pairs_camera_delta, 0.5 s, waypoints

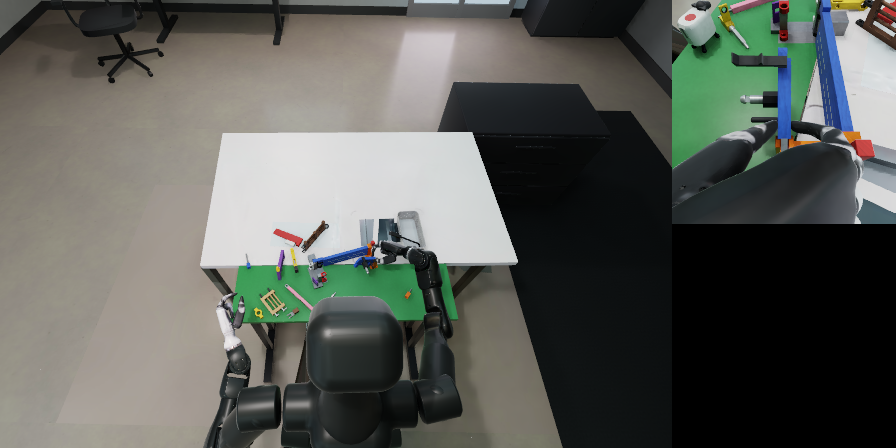R 145 137 1323, -71 55 44, -30 -80 52, 11, tips 3 95 165, 2 129 183, -10 96 122, -27 101 119, -48 106 117. L -329 241 1137, 49 -82 30, -83 -54 -12, 15, tips -4 106 162, -3 143 171, 7 110 114, 24 113 115, 42 111 114. Camera 1249, 1 -56 -83

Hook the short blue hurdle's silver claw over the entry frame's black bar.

R: position x=-4 y=+2 z=+3 rotation rx=-0.2 ry=-0.3 rz=+0.1 grip=-11 index index_x=+0 index_y=+0 index_z=+0 | L: position x=+1 y=+0 z=+0 rotation rx=-0.1 ry=+0.1 rz=+0.7 grip=+5 thumb thumb_x=+0 thumb_y=+1 thumb_z=+0 index index_x=+0 index_y=-1 index_z=+0
